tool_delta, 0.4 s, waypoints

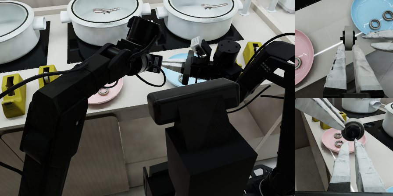R 51 481 541, -97 0 26, 26 0 97, 10. L 2 468 536, 20 62 76, 97 1 -26, 10. Camera 658, 0 77 64, 100 0 0

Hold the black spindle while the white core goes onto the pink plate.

R498504509500499500499 L500501500500500500490
